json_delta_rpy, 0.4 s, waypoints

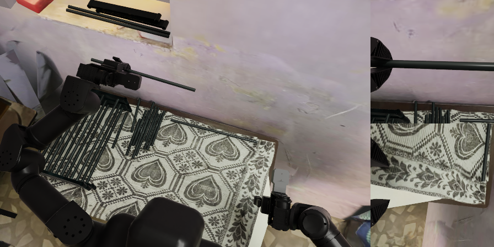R 315 -280 187, 33 5 -94, 15 -99 0, 48. L 589 357 372, 66 -2 -75, -75 2 -66, 12. Camera 12 -63 1303, 42 13 -90, 30 -95 0

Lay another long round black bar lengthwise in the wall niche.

{"right": {"grip": 0.52}, "left": {"position": {"x": 40.5, "y": 124.4, "z": 106.0}, "rotation": {"roll": -0.5, "pitch": -12.6, "yaw": 1.2}, "grip": 0.00}}
